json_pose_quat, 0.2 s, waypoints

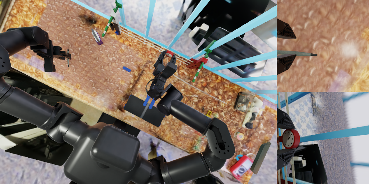R 551 -15 238, 87 9 -48, 5 -99 -11, 44. L 229 565 62, 0 -3 -100, -57 82 -2, 35. Camera 295 32 996, -1 -1 -100, 52 -86 0
{"right": {"position": [0.551, -0.015, 0.238], "rotation": [0.058, -0.861, 0.006, -0.504], "gripper": 0.044}, "left": {"position": [0.229, 0.565, 0.062], "rotation": [0.003, 0.297, -0.955, 0.012], "gripper": 0.035}}

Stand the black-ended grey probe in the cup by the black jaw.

{"right": {"position": [0.558, -0.017, 0.241], "rotation": [0.048, -0.856, -0.001, -0.515], "gripper": 0.000}, "left": {"position": [0.226, 0.569, 0.058], "rotation": [0.004, 0.300, -0.954, 0.015], "gripper": 0.036}}
